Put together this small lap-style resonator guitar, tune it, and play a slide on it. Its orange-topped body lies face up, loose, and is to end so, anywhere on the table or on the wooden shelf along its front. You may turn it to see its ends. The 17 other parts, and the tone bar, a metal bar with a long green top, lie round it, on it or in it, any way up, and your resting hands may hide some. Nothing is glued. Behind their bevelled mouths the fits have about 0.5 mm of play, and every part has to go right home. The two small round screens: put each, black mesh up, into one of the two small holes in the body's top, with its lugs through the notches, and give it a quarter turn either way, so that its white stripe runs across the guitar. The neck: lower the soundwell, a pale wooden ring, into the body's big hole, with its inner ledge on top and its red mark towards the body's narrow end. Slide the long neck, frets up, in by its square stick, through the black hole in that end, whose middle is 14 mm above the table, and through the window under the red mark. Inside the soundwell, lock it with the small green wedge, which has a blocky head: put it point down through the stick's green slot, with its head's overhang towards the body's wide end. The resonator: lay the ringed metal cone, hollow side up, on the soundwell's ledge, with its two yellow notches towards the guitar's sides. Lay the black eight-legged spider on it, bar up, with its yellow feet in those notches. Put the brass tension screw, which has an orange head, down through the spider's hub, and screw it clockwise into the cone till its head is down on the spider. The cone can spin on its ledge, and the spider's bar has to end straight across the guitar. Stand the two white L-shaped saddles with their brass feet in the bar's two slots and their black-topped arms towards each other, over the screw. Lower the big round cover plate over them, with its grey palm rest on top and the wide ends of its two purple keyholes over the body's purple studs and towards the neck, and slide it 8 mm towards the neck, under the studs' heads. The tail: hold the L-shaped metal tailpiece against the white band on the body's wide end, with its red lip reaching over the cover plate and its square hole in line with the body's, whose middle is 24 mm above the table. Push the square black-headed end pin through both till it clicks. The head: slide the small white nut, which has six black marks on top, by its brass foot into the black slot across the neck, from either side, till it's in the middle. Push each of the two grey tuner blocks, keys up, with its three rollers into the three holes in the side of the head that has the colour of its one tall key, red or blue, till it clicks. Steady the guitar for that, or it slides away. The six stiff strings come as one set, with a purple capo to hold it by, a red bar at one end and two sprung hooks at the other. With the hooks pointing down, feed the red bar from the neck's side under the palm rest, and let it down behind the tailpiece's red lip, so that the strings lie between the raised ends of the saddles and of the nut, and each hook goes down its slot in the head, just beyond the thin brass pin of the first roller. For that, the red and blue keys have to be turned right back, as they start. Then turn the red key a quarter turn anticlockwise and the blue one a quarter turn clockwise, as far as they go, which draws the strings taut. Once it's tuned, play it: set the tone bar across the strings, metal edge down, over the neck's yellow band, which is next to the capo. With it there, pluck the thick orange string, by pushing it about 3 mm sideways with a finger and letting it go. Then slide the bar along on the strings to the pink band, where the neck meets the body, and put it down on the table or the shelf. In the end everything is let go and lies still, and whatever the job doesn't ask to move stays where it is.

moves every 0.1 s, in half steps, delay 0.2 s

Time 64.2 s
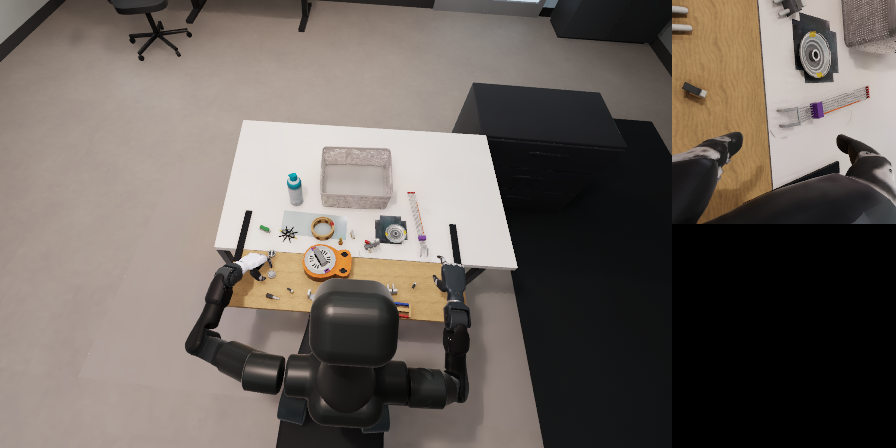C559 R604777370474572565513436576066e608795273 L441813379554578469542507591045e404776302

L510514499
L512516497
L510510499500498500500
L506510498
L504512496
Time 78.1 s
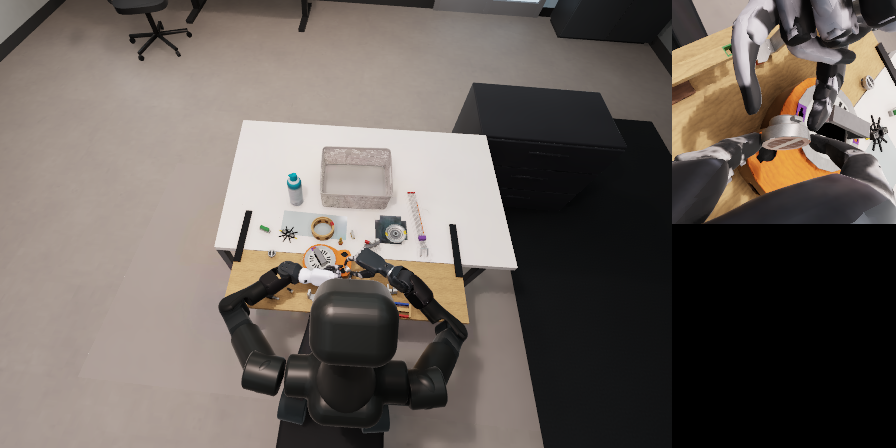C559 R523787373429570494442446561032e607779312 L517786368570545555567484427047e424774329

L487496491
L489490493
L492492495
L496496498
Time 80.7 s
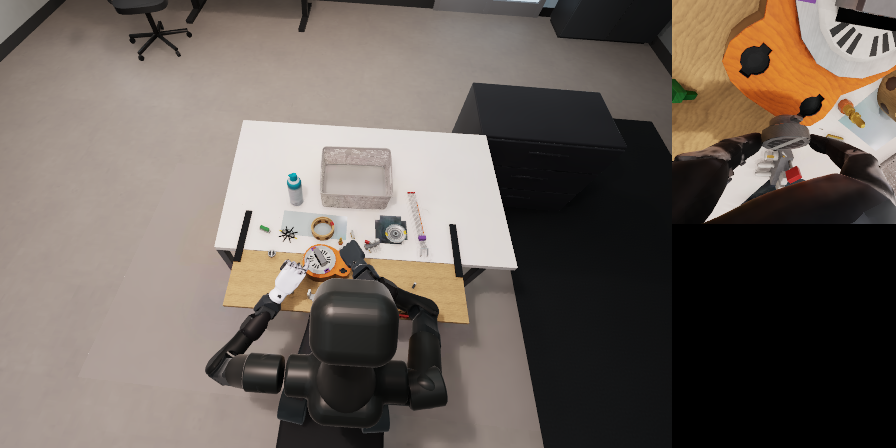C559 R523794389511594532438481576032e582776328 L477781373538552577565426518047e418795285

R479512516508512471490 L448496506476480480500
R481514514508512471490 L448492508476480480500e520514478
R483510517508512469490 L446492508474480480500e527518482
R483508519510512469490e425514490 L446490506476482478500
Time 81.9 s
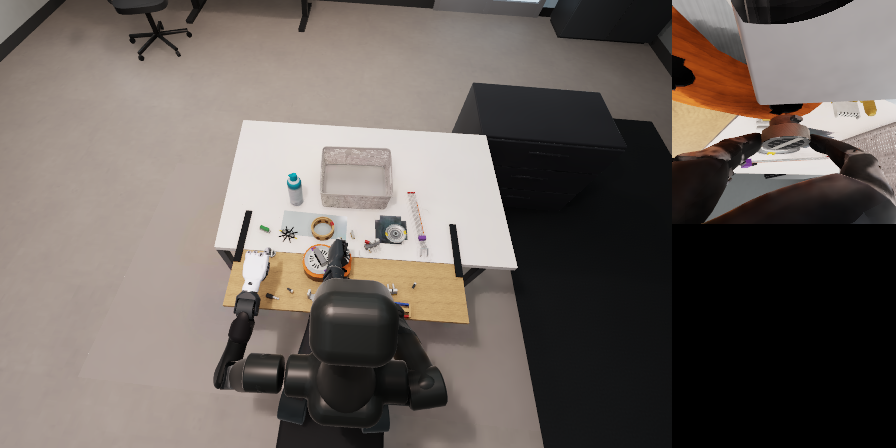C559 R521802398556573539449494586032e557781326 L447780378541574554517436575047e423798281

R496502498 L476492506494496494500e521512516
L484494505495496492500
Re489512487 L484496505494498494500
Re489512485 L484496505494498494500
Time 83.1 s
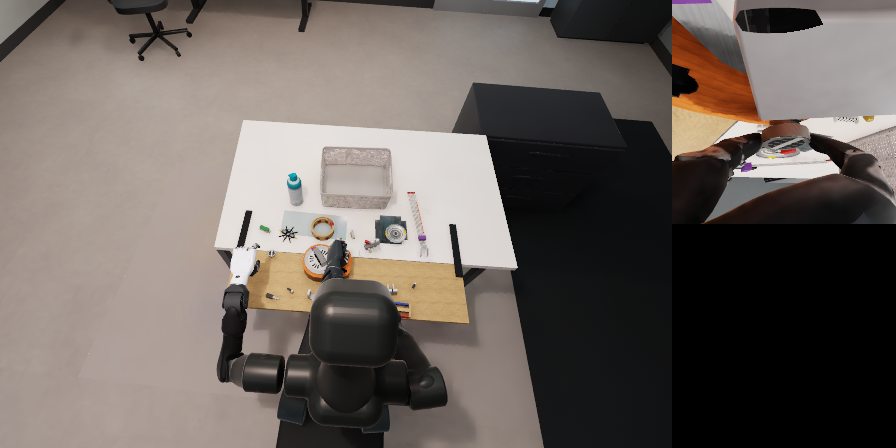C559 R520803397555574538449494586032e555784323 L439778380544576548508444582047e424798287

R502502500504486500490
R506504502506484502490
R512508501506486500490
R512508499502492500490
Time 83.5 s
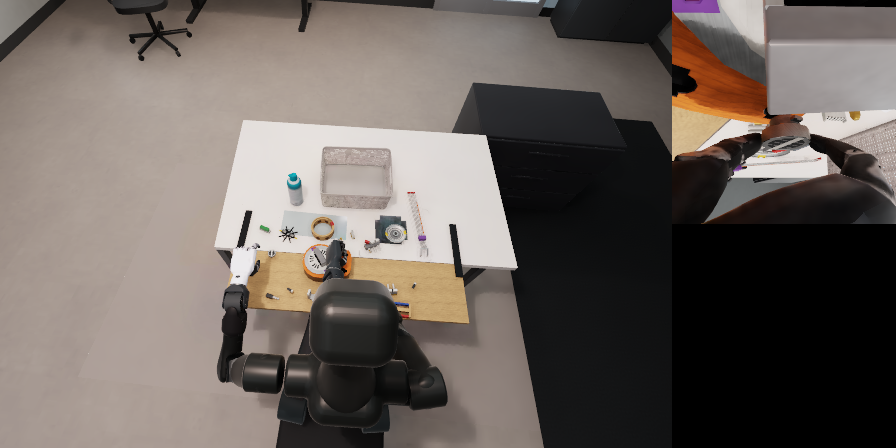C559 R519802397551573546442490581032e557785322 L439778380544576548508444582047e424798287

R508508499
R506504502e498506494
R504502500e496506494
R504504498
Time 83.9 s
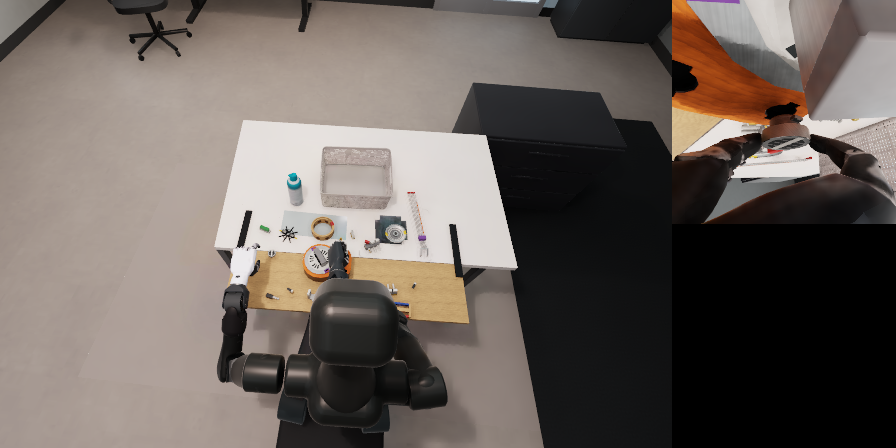C559 R520803397549572549438490578032e560786322 L439778380544576548508444582047e424798287

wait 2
R500504500
R500506498500504500490
R498506498
R498506498
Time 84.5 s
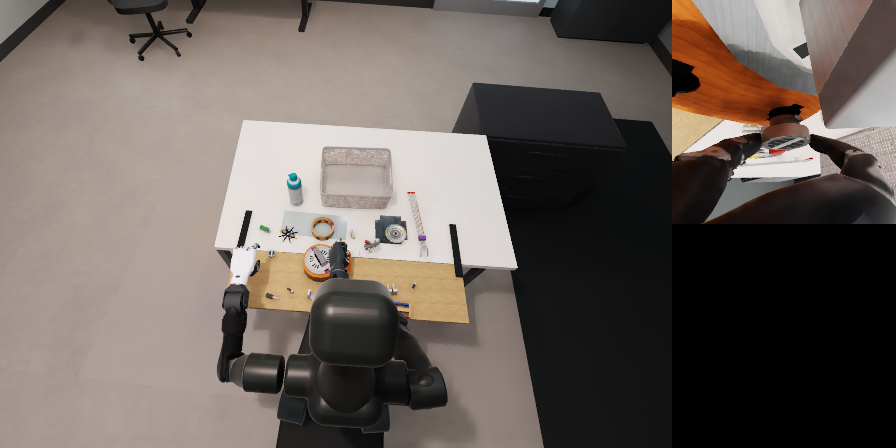C559 R520803397550572548439490579032e560786321 L439778380544576548508444582047e424798287

R500508500
R500508500
R500512500
R498514500
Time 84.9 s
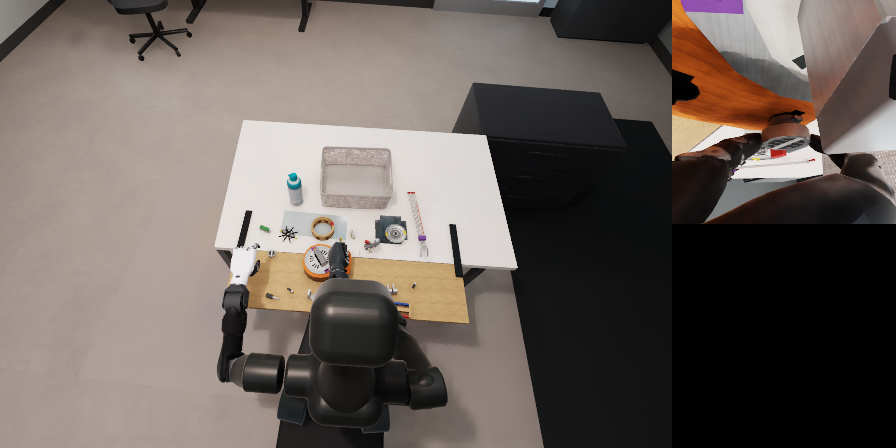C559 R520805397550573547440490579032e559787320 L439778380544576548508444582048e424798287

R498512498
R498508498
R498504498
hold
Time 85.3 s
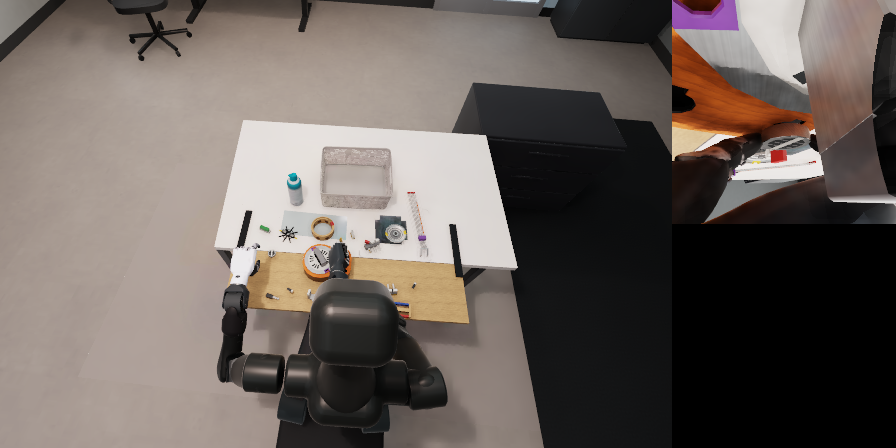C559 R521806397550572547440490580032e559787320 L439778380544576548508444582048e424798287

hold
R498502498
hold
Re495506492
R498502498500498500519
R498502498500498500519
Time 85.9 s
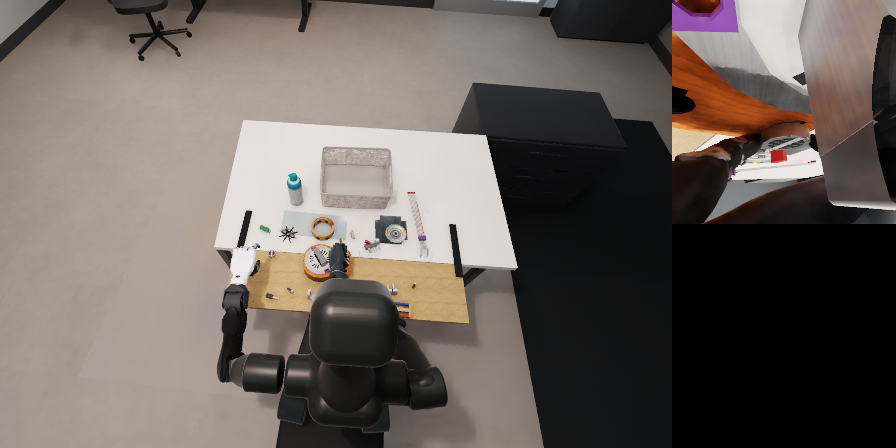C559 R520806397550572548440489579032e559787320 L439778380544576548508444582048e424798287

R500502500500500500509
hold
Re504496506
Re504496506
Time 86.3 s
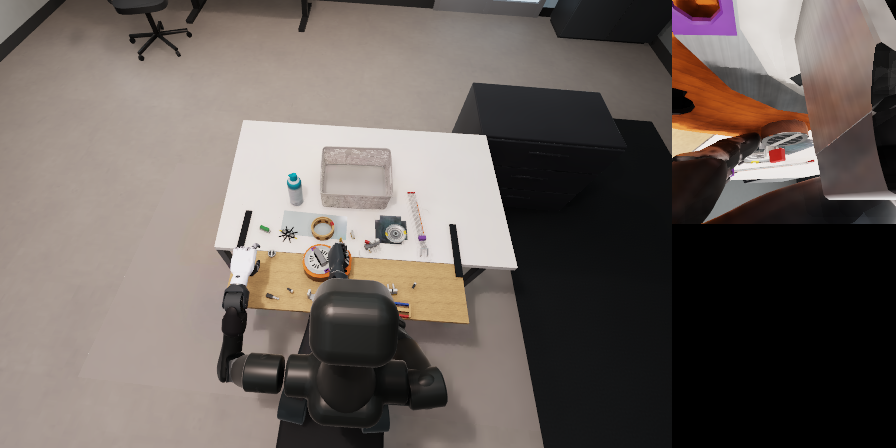C559 R520806397550572548440488579040e559788319 L439778380544576548508444582048e424798287

R500498500
R500494498
R500494498
R500494500
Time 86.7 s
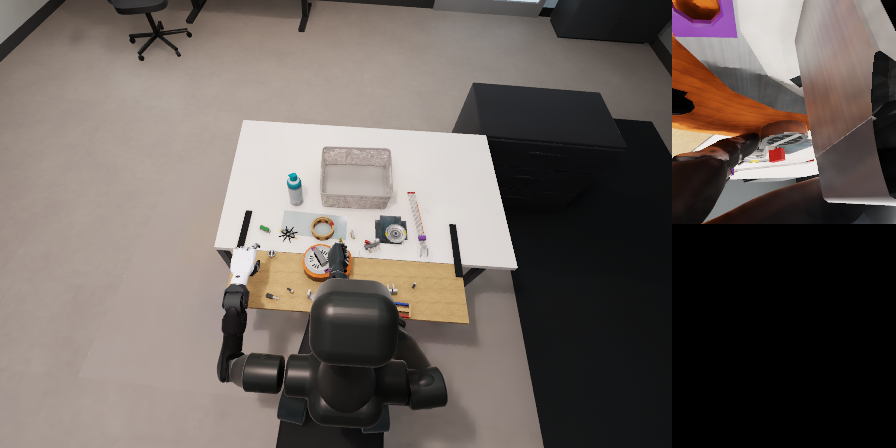C559 R520806397550572548440489579040e559788319 L439778380544576548508444582048e424798287

R500496502
R500496502
R500494502
R500494502
hold
R500500500500502498485
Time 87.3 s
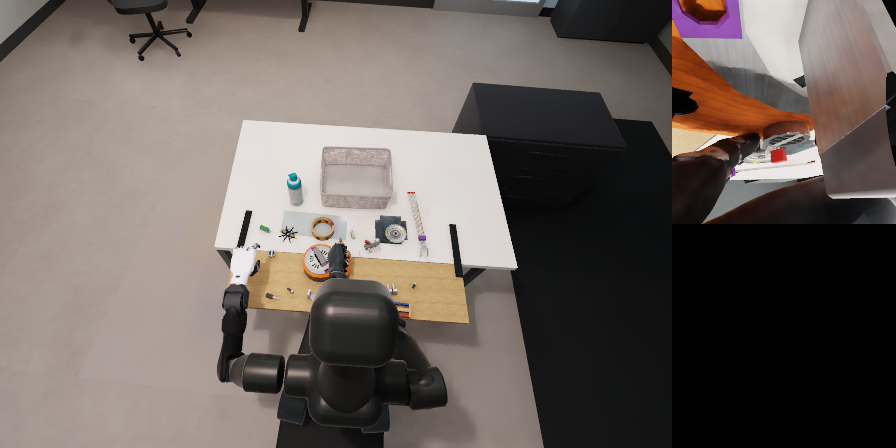C559 R520806397550572548440489579040e559787320 L439778380544576548508444582048e424798287

R500502500502502498485
R500500500502500498494
hold
R500500502502488498500
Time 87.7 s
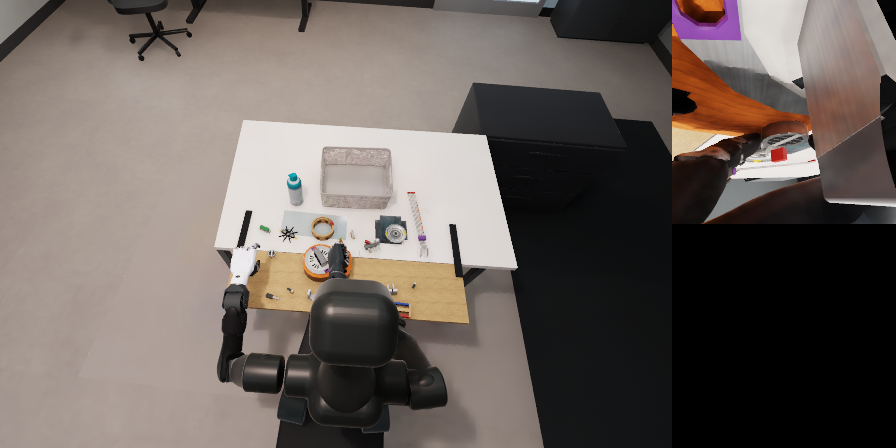C559 R520806397551572548440490579033e560787320 L439778380544576548508444582048e424798287

R500498502504474498500
R502500500504468498500
R508500499504470496500
R510500501504472496500
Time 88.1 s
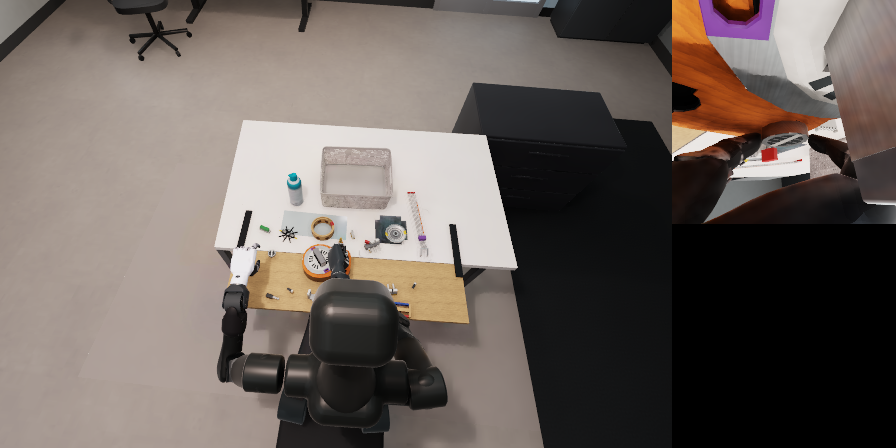C559 R519806397544571555430489570033e565787320 L439778380544576548508444582048e424798287

R508500501504472496500
R510500501506472494500
R510500501507472493500
R508500501506484496500
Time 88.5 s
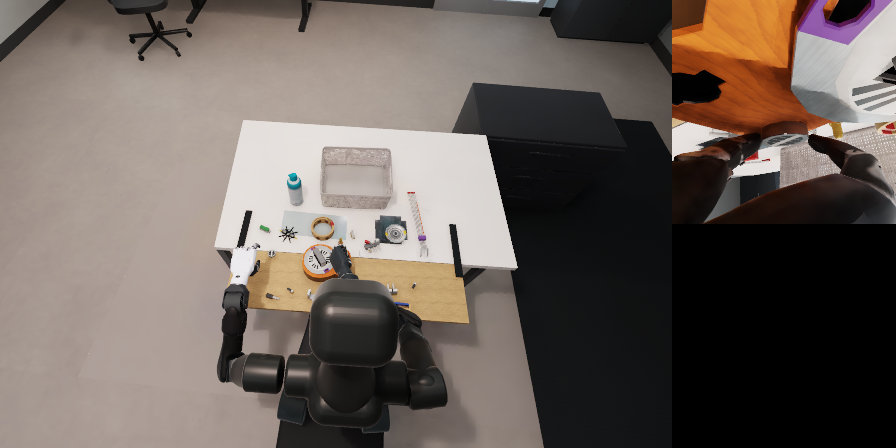C559 R519806397533568565416489554033e574787320 L439778380544576548508444582048e424798287

R506500502
R504500502
hold
R502500500508486495500
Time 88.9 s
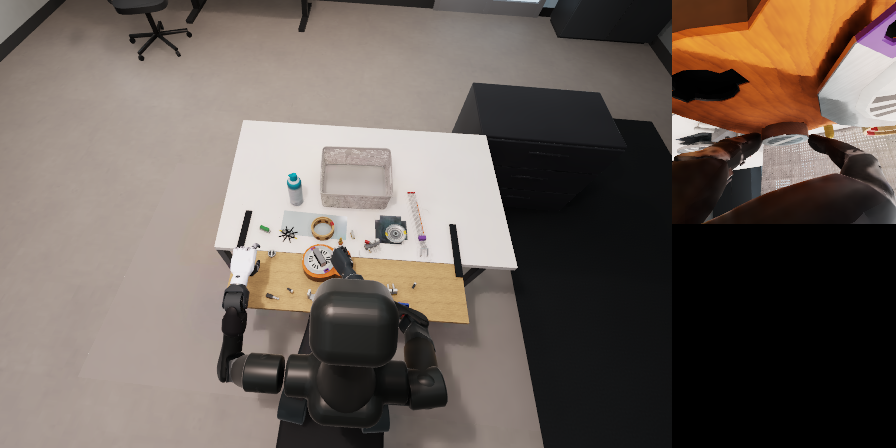C559 R519806397529567569412489547033e580786320 L439778380544576548508444582048e424798287

R504498502515474493500
R506500502519470492500
R510504501519472492500
R510502503517470493500
R508500503516468495500
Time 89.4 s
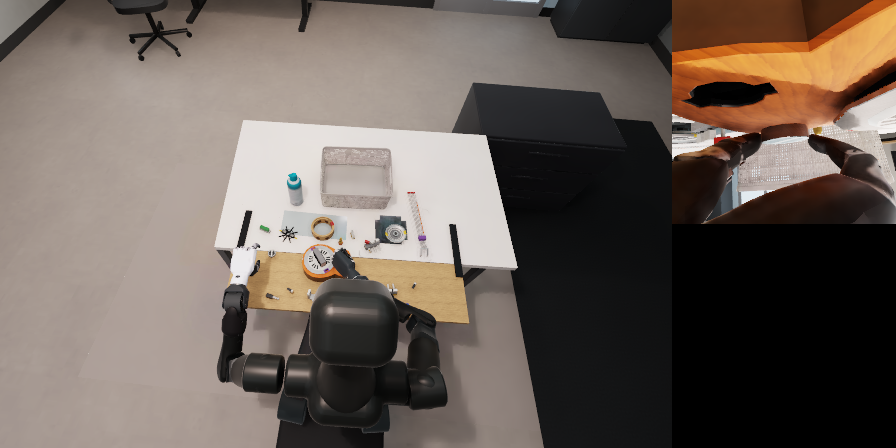C559 R519806397516557581404489527033e586784319 L439778380544576548508444582048e424798287

R508500503512466495500
R508502503510466495500
R508502503506466498500
R508502505502466498500
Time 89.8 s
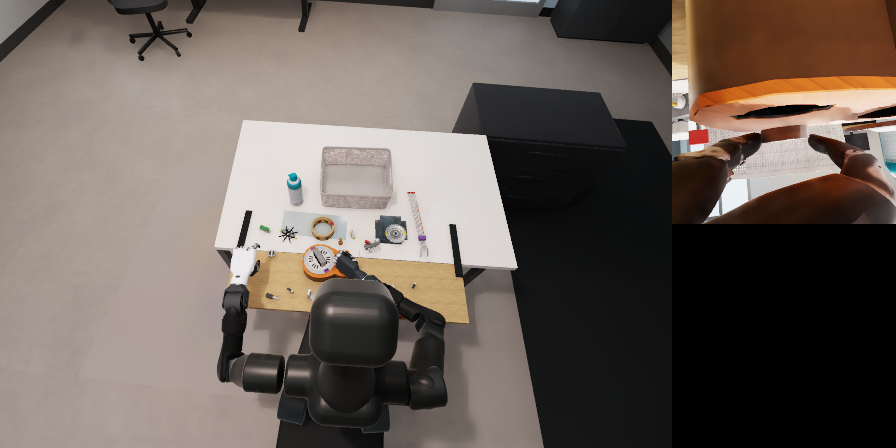C559 R520806397496549587401489502033e593781320 L439778380544576548508444582048e424798287

R506500506500466498500
R507500507500466498500
R505498508502464498500
R505498508502464498500
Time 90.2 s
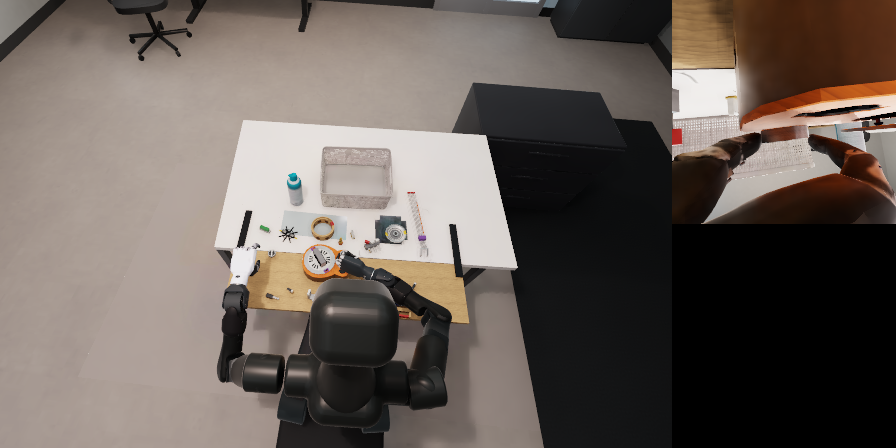C559 R520806397473549583404488476033e595775323 L439778380544576548508444582048e424798287

R503498510502466498500
R501498512502468498500
R501498512502468498500
R499496510502472496500
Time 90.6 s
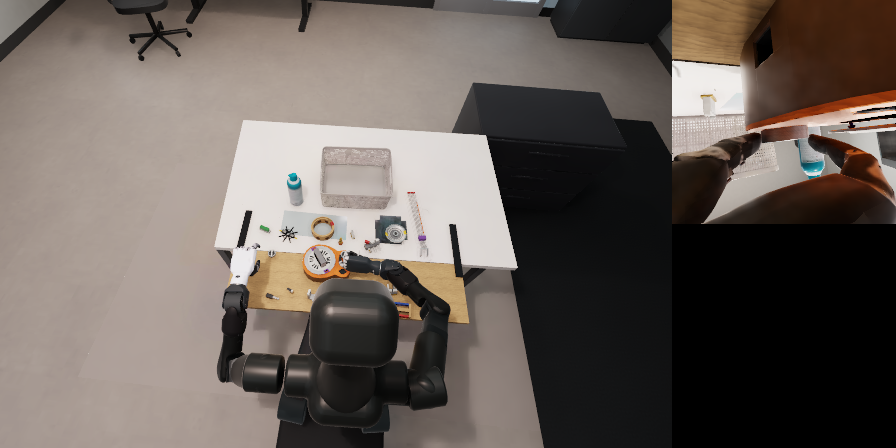C559 R521806396452548573414489450033e592771329 L439778380544576548508444582048e424798287

R497496510502488496500
R497496510504496496500e484470523
R498498506e491476515
R500500504504498494500
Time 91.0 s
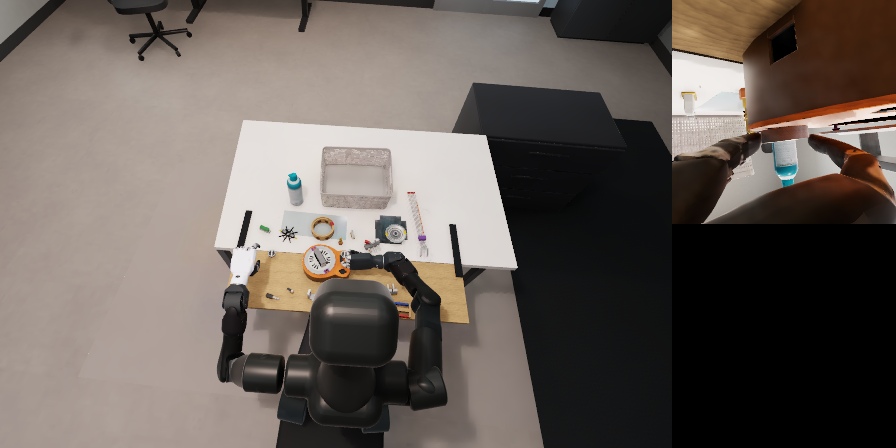C559 R521806396443549566420487441033e586767334 L439778380544576548508444582048e424798287

hold
hold
hold
R500500502500500500522
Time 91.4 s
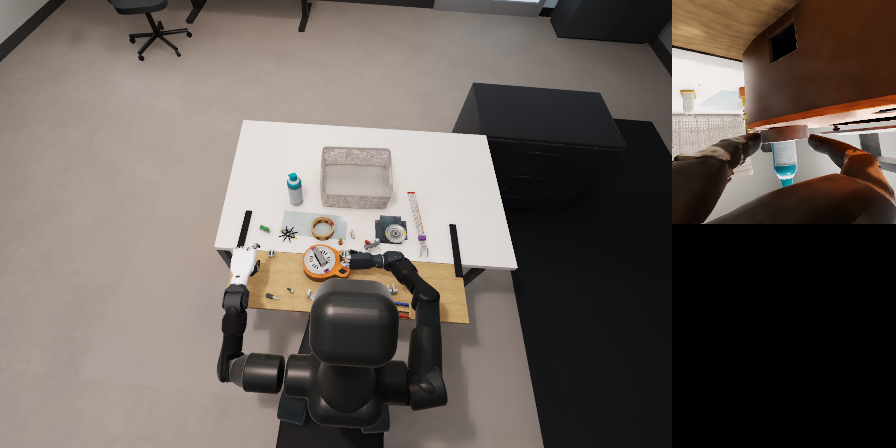C559 R520806397444549566421490440032e585765335 L439778380544576548508444582048e424798287

R500502502500500500522
R500500500500500500511
R498498498502498500505
hold
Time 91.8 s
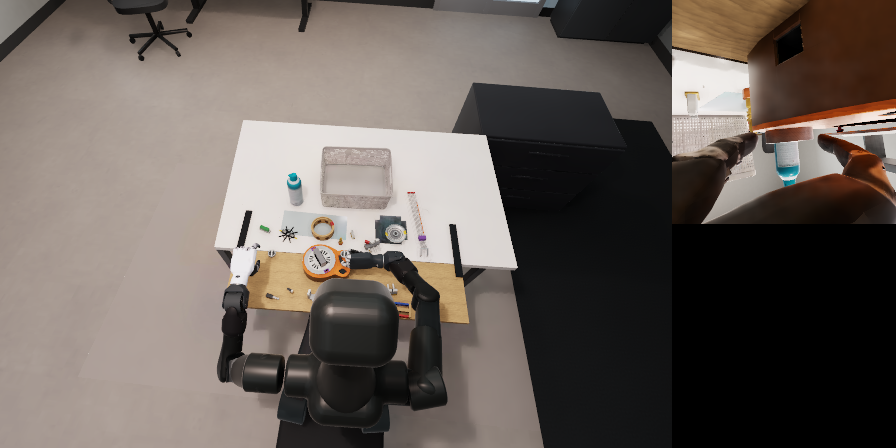C559 R521806397445550567420490441044e585764335 L439778380544576548508444582048e424798287

hold
hold
hold
hold
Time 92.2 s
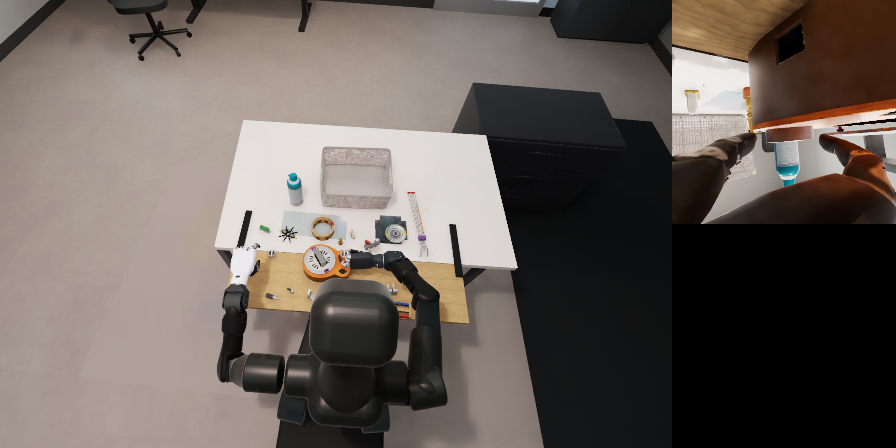C559 R521806397444549567420491441045e585764335 L439778380544576548508444582048e424798287

hold
hold
R513484487498502502500 L526502504501508510482
R526468474496504504500 L551506508502518520482
R544470476495514514500 L569508509502524524492
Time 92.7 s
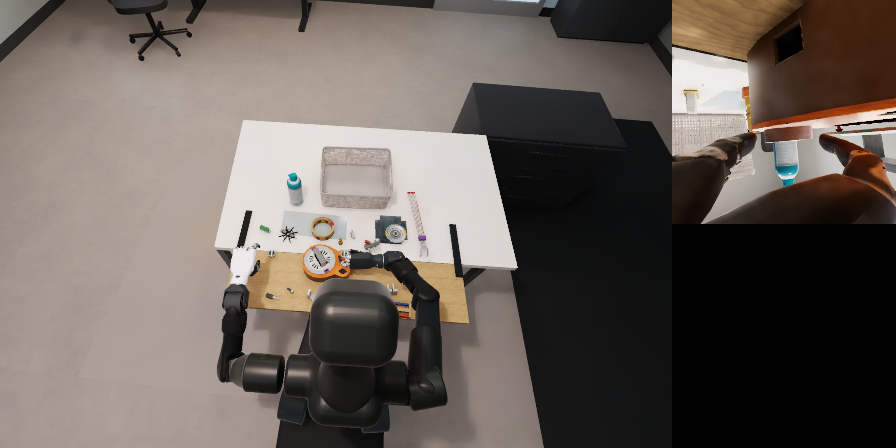C559 R520805396443548567421490440045e588764334 L440778380543577547510444582043e424798287

R559480485494524523500 L569510509502524526500
R557496483490526525500 L571512508502526526500
R551500484490526525500 L571514510500526526500
R549500486490528525500e543552436 L569512511500524526500
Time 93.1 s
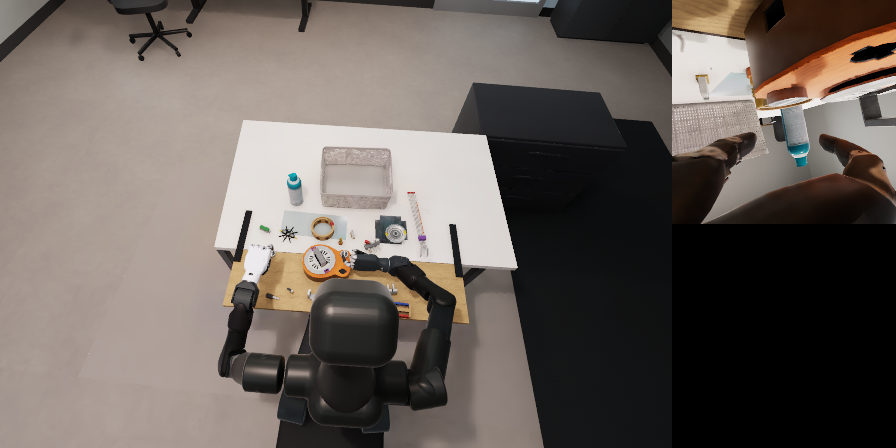C559 R527798393445543572416477450045e600765328 L453781381537584541533447578035e424798291

R549500484488526525500e537556431 L571510510502526526500
R551502482484526527500 L571512510502526526500
R551506480484526525500 L571512510502524526500
R549502482486526523500 L573510510500524526500
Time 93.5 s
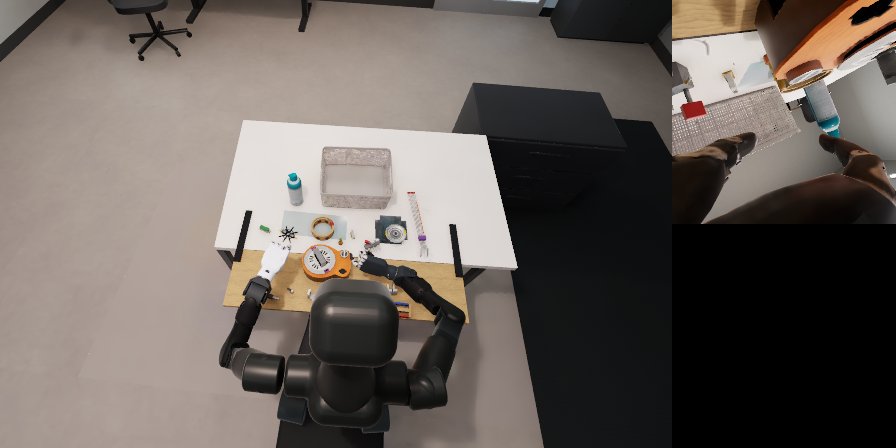C559 R535796391451538579415458468045e607773318 L467784383527589536556455570035e425796298

R547498482486526523500e519544432 L573510510500526526500e490470557
R547496482484526523500e512548429 L573508510502526526500e487462561
R547502480482526526500 L567508511504524528500
R544504478482524524500 L567508513504524528500
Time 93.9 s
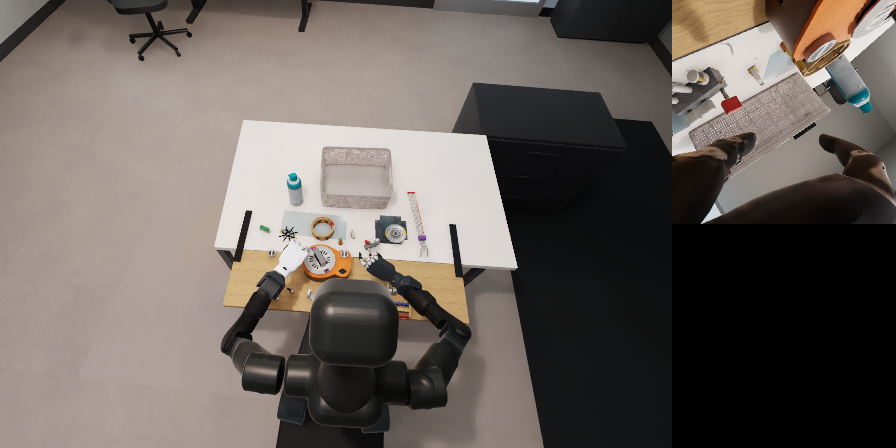C559 R543793389460537584420442488045e611779307 L481787384516593532574467559035e426792308

R547500480484524523500 L569510511502526528500e507460568
R549494482484524523500e499538434 L553520510501520518500e498464550
R549496480482524524500e490540431 L531528512501512512500
R548498478482524526500 L509520509501504508500
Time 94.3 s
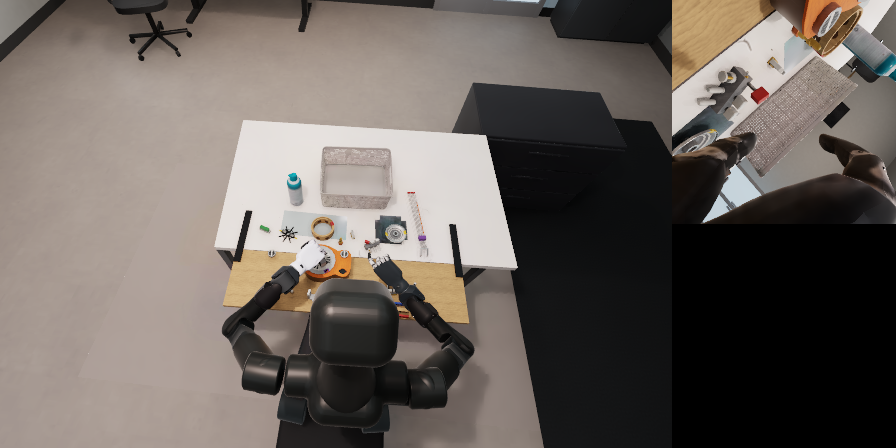C559 R552791387467541585430429508045e612785297 L494790386506594532587479544035e427787317

R542500477480522526500 L502510502
R547494480480522524500 Le483480509
R549488480482522524500e484528445 Le481478512
R549490480482520524500e477532444
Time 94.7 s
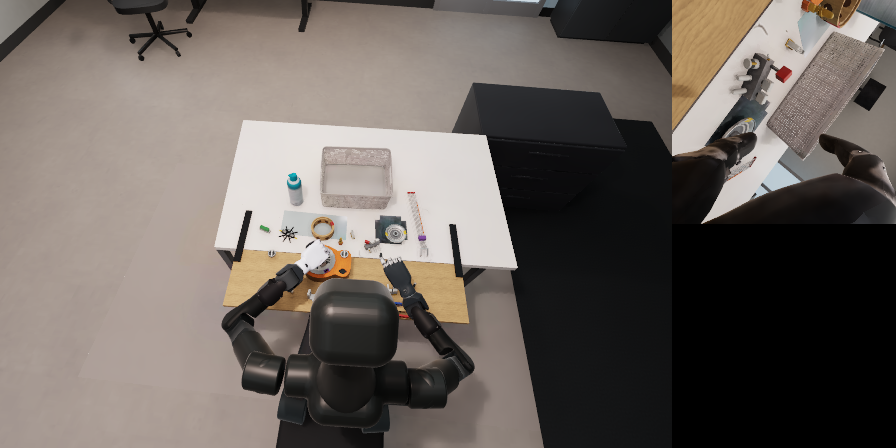C559 R561789384473547584447420528045e611790286 L495793387504595532588482544034e426785320

R548494478480520526500
R548494478480520526500
R555486480482520524500
R559484479482520524500e483516465
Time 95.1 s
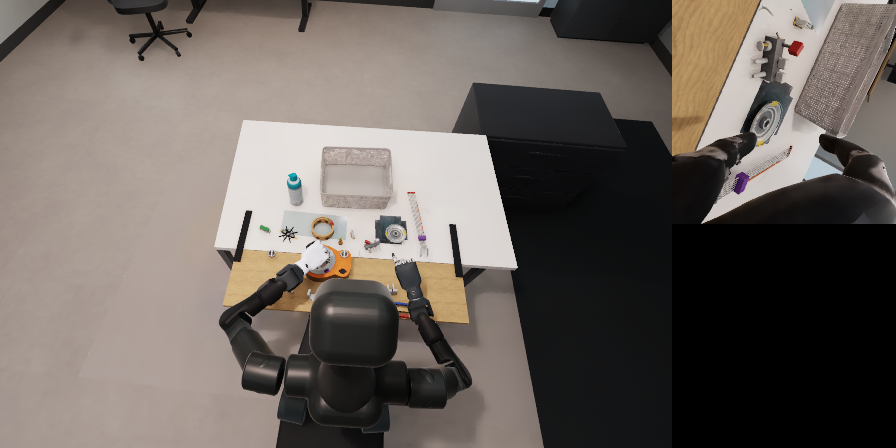C559 R571786381476554581466418546045e609794278 L494793387503595532588483543034e425783321

R560482477480518524500e479518468 Le489486507
R562484475480518526500 Le491486507
R564482475480518524500
R567480479481516520500
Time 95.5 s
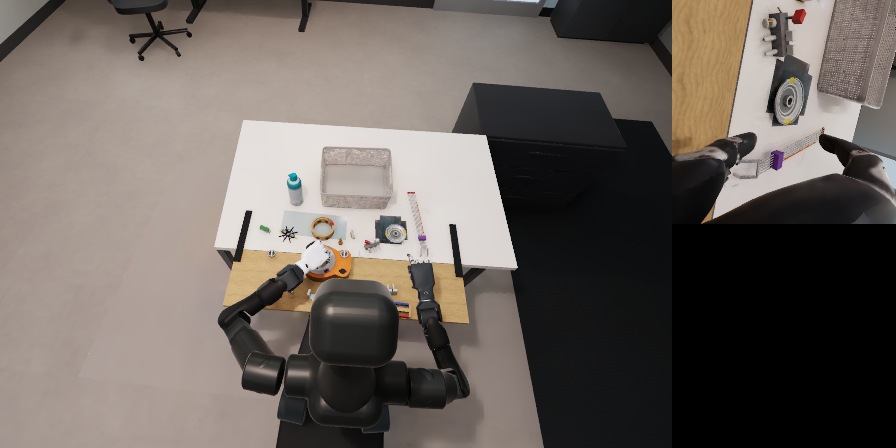C559 R583783377476562575488421561045e608795273 L494793387503595532588483544034e424782322

R565478481485514513500e500502494
R555482484487510509500e490506497
R529488490493506509500
R521492490494504504500
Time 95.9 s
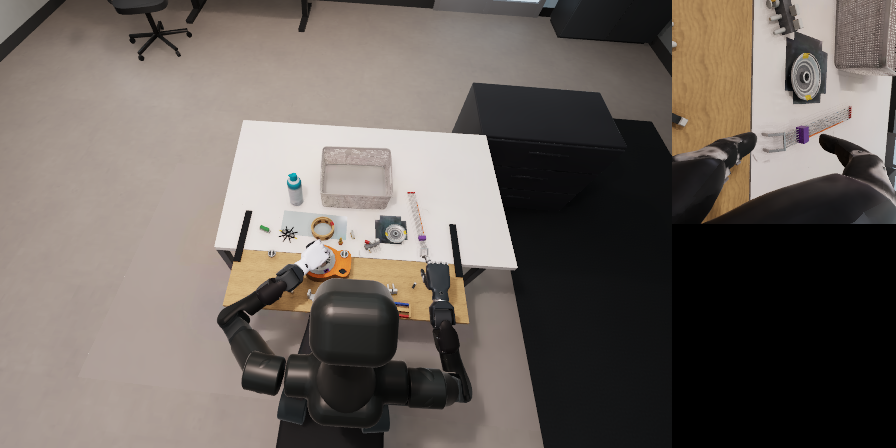C559 R596779374476568570505429570045e610794272 L494793387503595532588483543034e424781322

R523492490492504505500
R527490492494504502500e492504505
R526490494496504502500e487508507
R518494495496504504500
